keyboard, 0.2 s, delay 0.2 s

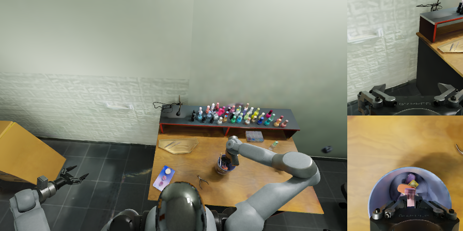R 338 1191 472, 0 100 1, -100 0 3, 14. L -587 988 376, 39 57 72, 88 0 -47, 102. Camera 1272, -2 78 62, 100 3 0

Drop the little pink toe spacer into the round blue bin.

R> f5 w1 x14
